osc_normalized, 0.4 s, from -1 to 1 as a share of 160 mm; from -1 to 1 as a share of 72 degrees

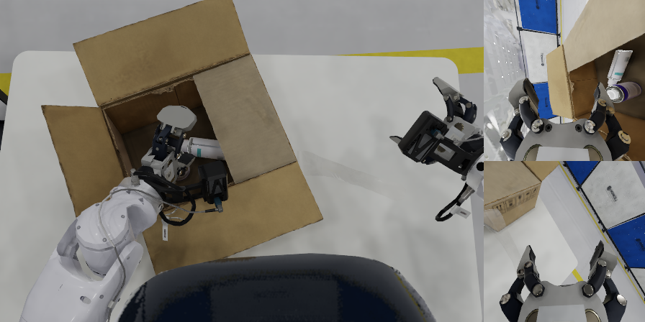R 550 -284 267, 78 49 -39, 63 -56 54, 107. L 543 90 231, 79 -49 -36, -41 0 -91, 107. Camera 247 17 1089, 27 -2 -96, -6 -100 0

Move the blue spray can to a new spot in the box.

[0.001, -0.148, -0.023, 0.018, 0.015, -0.032, -1.00, 0.005, 0.001, -0.002, -0.003, 0.002, 0.001, -1.00]
